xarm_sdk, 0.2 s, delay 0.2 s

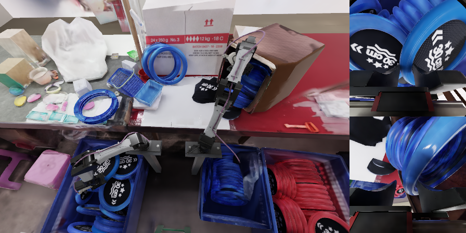R 385 -418 239, 34 -22 -92, 53 -76 38, 61. L -172 568 -339, 5 22 -97, 81 56 17, 38. Camera -308 -52 866, 53 6 -85, 5 -100 -4
right.set_servo_cartesian([384.7, -417.6, 239.4, 157.6, -7.9, 38.4])
right.set_gripper_position(594)
left.set_servo_cartesian([-172.2, 568.0, -339.1, 170.3, -9.0, 125.9])
left.set_gripper_position(374)

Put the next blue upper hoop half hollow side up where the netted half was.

right.set_servo_cartesian([384.7, -419.2, 242.7, 156.8, -7.9, 38.5])
right.set_gripper_position(586)
left.set_servo_cartesian([-172.0, 565.1, -351.3, 169.9, -8.5, 125.9])
left.set_gripper_position(0)
